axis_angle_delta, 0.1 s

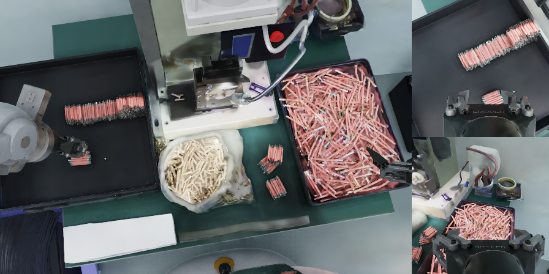R 303 -332 169, 78 24 -57, 29 -96 0, 102. L 419 305 81, 23 -12 -97, -46 -89 0, 64. Camera 100 65 1012, 29 -5 -95, -16 -99 0

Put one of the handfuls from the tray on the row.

left position: -1.6 -0.3 -0.1; rotation: 0.00 0.01 1.00 8.5; gripper: 6.5
